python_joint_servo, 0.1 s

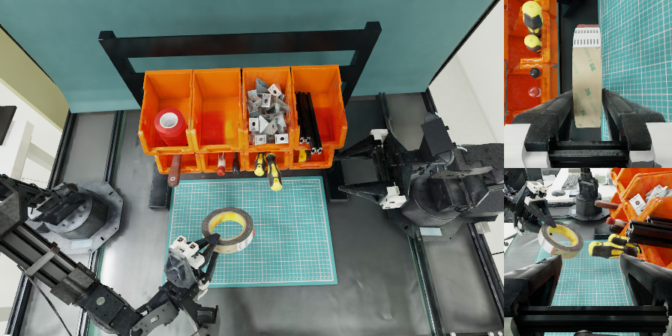R joints -1 -55 68 -1 -5 3, 1 -183 267, 0 99 -13, 100 -1 -2, 60. L joints -44 14 23 68 80 -54, -110 86 155, 71 -57 -41, -49 1 -87, 24. Camera -210 -4 758, 42 0 -91, -3 -100 -2
right.servo_j([-0.010, -0.966, 1.186, -0.022, -0.094, 0.045])
right.gripper.move(0.060)
left.servo_j([-0.773, 0.241, 0.401, 1.185, 1.399, -0.937])
left.gripper.move(0.024)

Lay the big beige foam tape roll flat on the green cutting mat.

left.servo_j([-0.755, 0.205, 0.526, 1.260, 1.270, -0.877])
left.gripper.move(0.000)
